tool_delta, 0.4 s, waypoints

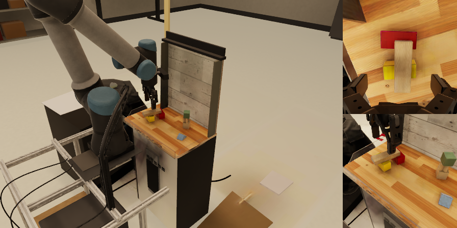R -100 628 1134, 0 100 0, 41 0 -91, 85. Camera 713, 0 52 86, 100 0 0

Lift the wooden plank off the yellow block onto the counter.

R502503508500500501464
